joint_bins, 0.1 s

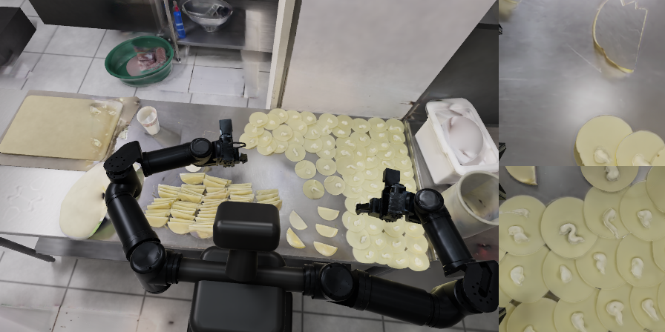R joints 84 -80 -81 -110 -153 67 -66, 282 -451 80, 10 -2 -99, -19 -98 0, 97. L joints 103 141 93 -102 151 15 80, 474 92 44, 27 1 -96, 17 -99 4, 98. Camera -118 -15 1148, 47 2 -88, 8 -100 2

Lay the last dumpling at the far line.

128 128 128 128 128 128 128 234 129 114 131 131 135 125 130 234
